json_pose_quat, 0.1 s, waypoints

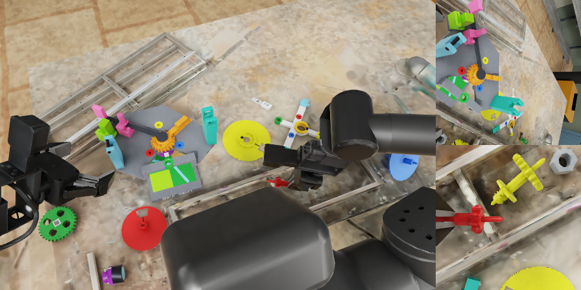R 276 -276 78, 14 9 -99, 88 -47 8, 6. L 376 160 327, 50 -65 -57, -80 -61 -1, 106. Camera 12 44 877, 48 -18 -86, -35 -94 0
{"right": {"position": [0.276, -0.276, 0.078], "rotation": [0.003, -0.854, -0.513, -0.086], "gripper": 0.006}, "left": {"position": [0.376, 0.160, 0.327], "rotation": [0.202, 0.795, -0.395, 0.414], "gripper": 0.106}}

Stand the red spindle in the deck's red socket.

{"right": {"position": [0.290, -0.248, 0.109], "rotation": [-0.004, -0.765, -0.639, -0.083], "gripper": 0.000}, "left": {"position": [0.377, 0.161, 0.327], "rotation": [0.203, 0.795, -0.394, 0.414], "gripper": 0.107}}
